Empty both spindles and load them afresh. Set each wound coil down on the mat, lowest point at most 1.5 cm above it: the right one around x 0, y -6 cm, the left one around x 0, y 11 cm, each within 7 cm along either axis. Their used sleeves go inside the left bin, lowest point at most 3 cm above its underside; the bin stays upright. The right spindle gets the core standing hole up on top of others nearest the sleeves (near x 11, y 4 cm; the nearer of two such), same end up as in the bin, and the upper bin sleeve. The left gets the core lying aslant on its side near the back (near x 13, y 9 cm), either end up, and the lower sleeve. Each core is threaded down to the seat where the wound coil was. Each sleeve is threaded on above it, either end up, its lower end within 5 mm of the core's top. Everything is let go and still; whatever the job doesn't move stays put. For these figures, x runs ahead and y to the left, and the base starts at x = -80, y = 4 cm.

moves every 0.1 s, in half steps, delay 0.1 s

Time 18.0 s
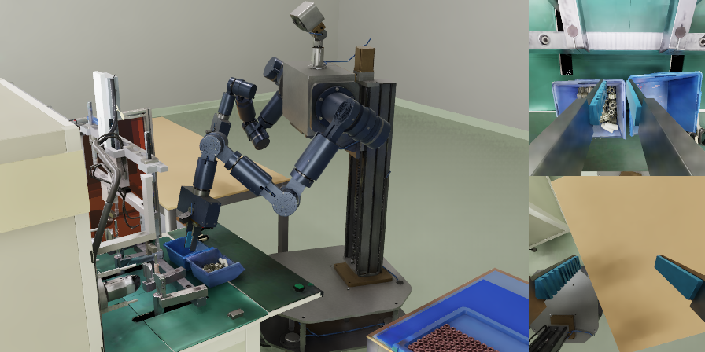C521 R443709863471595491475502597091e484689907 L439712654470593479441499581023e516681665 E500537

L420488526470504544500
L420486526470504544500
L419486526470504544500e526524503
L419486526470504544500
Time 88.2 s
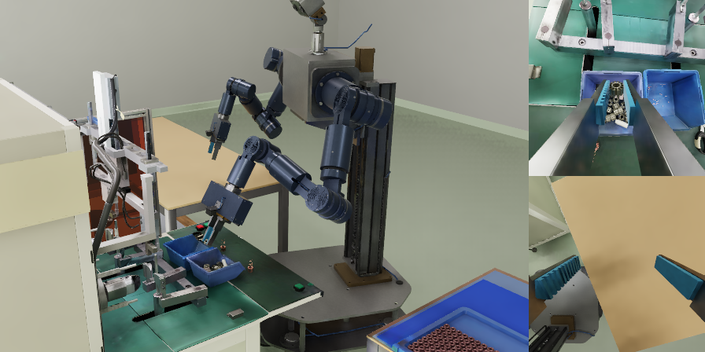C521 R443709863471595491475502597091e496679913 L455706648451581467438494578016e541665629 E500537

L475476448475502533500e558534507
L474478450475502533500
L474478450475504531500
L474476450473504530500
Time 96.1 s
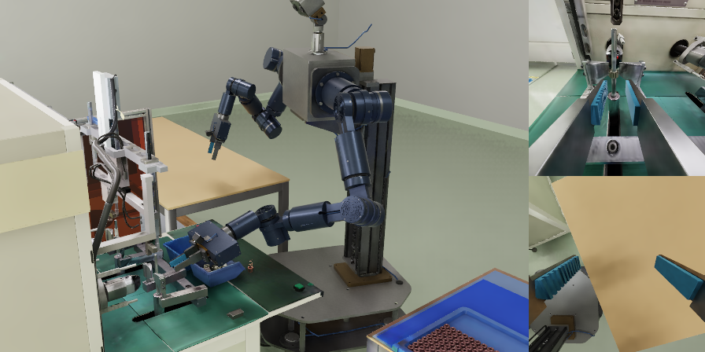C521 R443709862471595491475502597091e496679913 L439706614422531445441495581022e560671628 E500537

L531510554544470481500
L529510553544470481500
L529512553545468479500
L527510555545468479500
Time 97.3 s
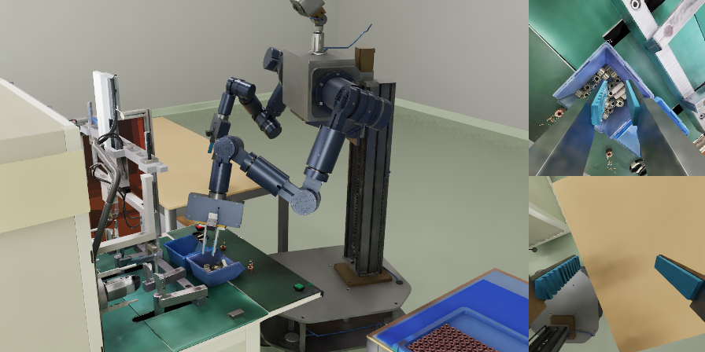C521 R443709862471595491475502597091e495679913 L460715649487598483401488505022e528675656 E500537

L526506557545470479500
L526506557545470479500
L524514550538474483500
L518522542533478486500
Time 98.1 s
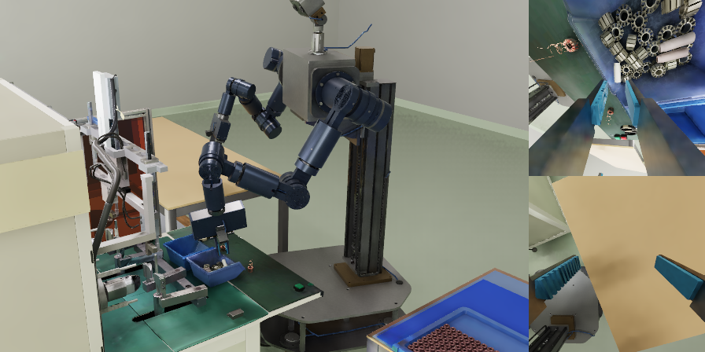C521 R443709862471595491475502597091e495679913 L469724666508595529405516473022e523674664 E500537

L500510500e508502488
hold
hold
hold
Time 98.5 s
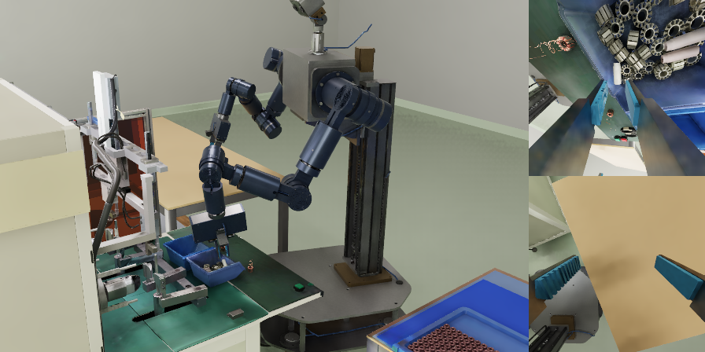C521 R443709862471595491475502597091e495679913 L468725667508595530405516474022e524674663 E500537

L499504502500496500492
L499510504500492500492
L501520504500490500500
L500524506500488500500
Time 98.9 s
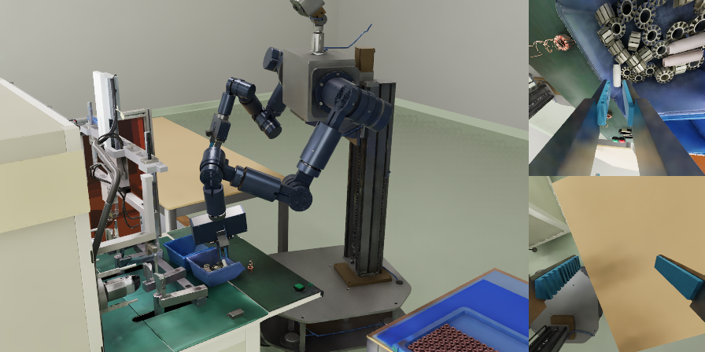C521 R443709862471595491475502597091e495679913 L469728667506595530406516469015e525675664 E500537

L500518506500492500500
L501512504
L501508502
L501504502
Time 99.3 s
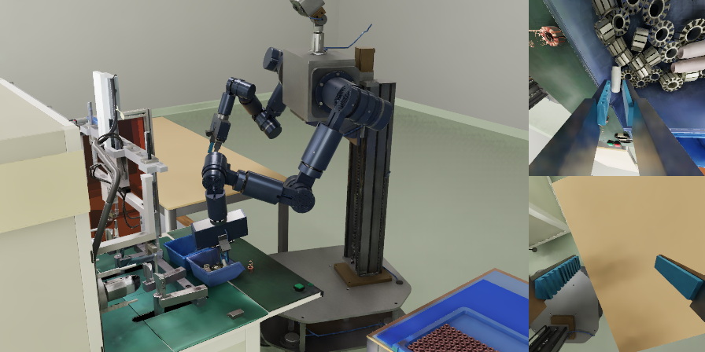C521 R443709862471595491475502597091e495679913 L469731668505595530407516466015e527677665 E500537

hold
hold
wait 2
L500500500500500500495
L500500500500500500495
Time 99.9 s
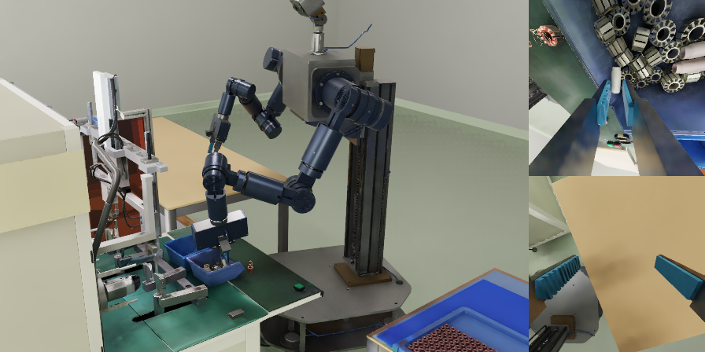C521 R443709862471595491475502597091e495679913 L469731668505595530407515465013e527677665 E500537

L500500500500500500495
L500500500500500500495
L500498500500500500495
L500498500500500500495
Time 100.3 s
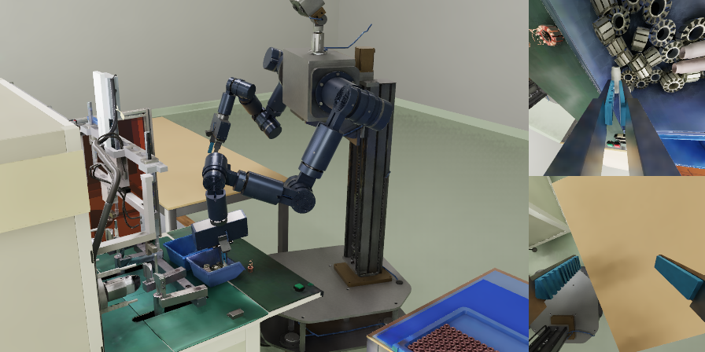C521 R443709862471595491475502597091e495679913 L468731668505595530407515465005e527677665 E500537

L500500500500500500495
L500500500500500500495
L500500500500500500506
hold
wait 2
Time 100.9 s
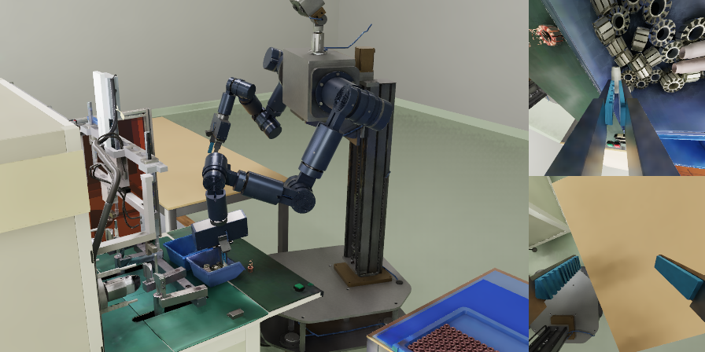C521 R443709862471595491475502597091e495679913 L468731668505595530407515465005e527677665 E500537

L500498500500500500514
L500498500500500500508
hold
hold
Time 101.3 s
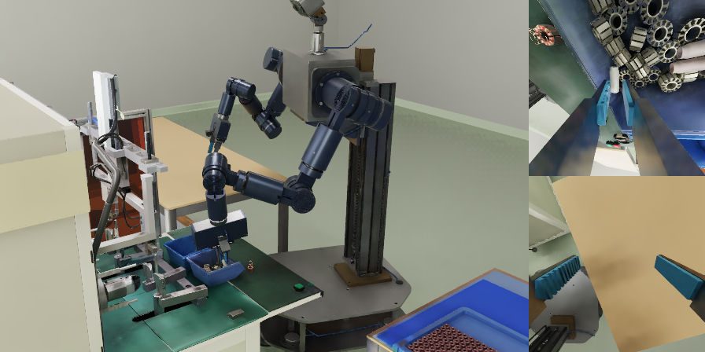C521 R443709862471595491475502597091e495679913 L468731668504595530407515465014e527677665 E500537

hold
hold
hold
hold
L500500500
L499502502
L499502502
L499502502
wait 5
L502500501500500500495
L501500502500500500495
L499500502500500500495
L500500500500500500495
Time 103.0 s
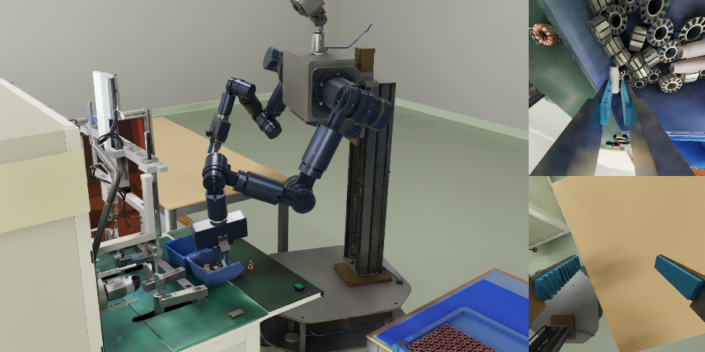C521 R443709862471595491475502597091e495679913 L468732668504596529407514465010e527677665 E500537

L502500501501500498495
L502500501501500498495
L500500500500500500495
L500500500500500500495
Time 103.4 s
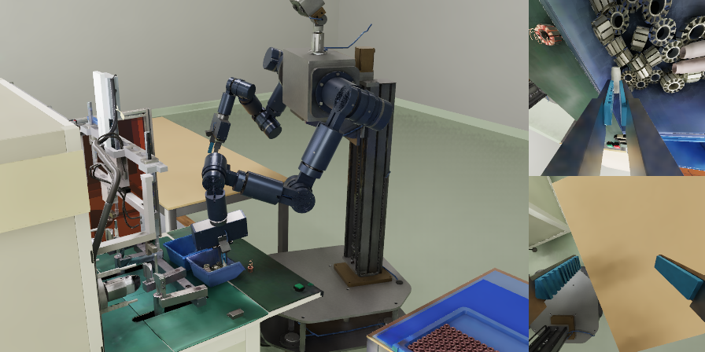C521 R443709862471595491475502597091e495679913 L468732668505595529407515465007e527677665 E500537

L500500500500500500506
hold
hold
hold
hold
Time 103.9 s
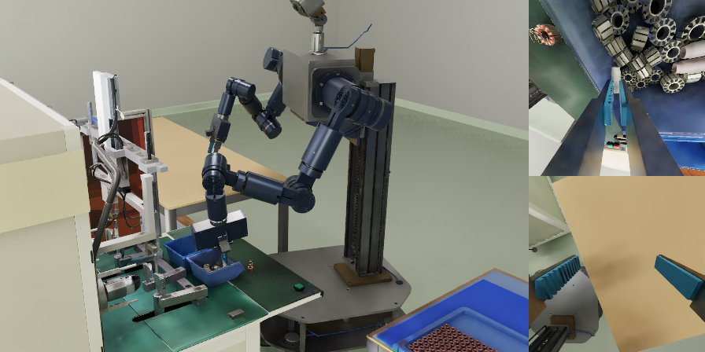C521 R443709862471595491475502597091e495679913 L468732668505595529407515465007e527677665 E500537

L502500501500500500508
L502500501
L500500500
L500498500
L500494500
L499490498
L499488496
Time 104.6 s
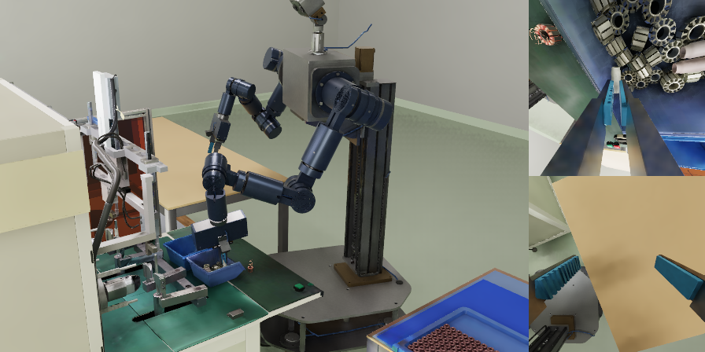C521 R443709862471595491475502597091e495679913 L468731668505595529407515465007e527677665 E500537

L499488496
L501492498
L500494500
hold
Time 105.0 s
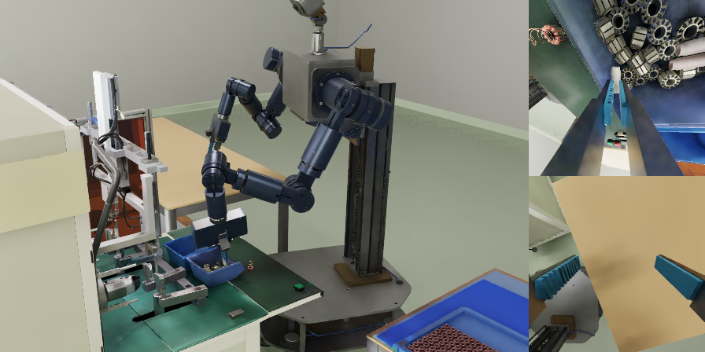C521 R443709862471595491475502597091e495679913 L468730668505595530407516466007e526677665 E500537

hold
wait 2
L500492500
L500486500
L502480507496504501500
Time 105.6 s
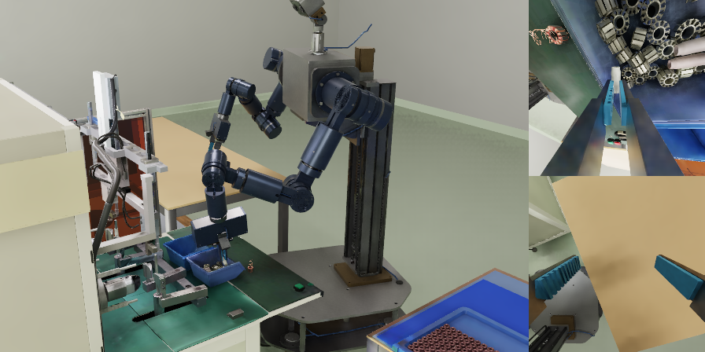C521 R443709862471595491475502597091e495679913 L468728668505595530407516465007e526677666 E500537

L506476516491508502500
L512482532486518505500
L517492546481526507500
L523506552476530506500
